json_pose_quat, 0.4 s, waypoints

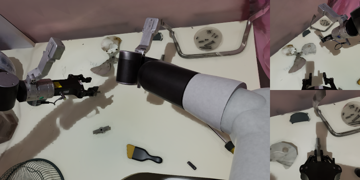R 531 -24 22, 49 -10 -86, -21 -98 0, 11. L 412 177 125, 44 -43 -79, -70 -71 0, 39. Camera 156 -195 700, 36 32 -87, 13 -95 -29
{"right": {"position": [0.531, -0.024, 0.022], "rotation": [0.025, 0.960, -0.102, 0.259], "gripper": 0.011}, "left": {"position": [0.412, 0.177, 0.125], "rotation": [0.123, 0.876, -0.357, 0.301], "gripper": 0.039}}

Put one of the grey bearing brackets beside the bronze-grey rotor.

{"right": {"position": [0.529, -0.025, 0.027], "rotation": [0.025, 0.960, -0.102, 0.260], "gripper": 0.000}, "left": {"gripper": 0.040}}
